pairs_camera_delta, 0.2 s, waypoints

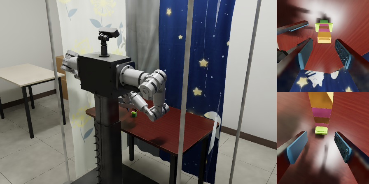R -51 148 1967, 17 46 87, 97 9 -24, 52. L -53 48 1995, 32 92 22, 33 -32 89, 43. Camera 895, 0 -94 -34

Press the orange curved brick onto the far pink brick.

done
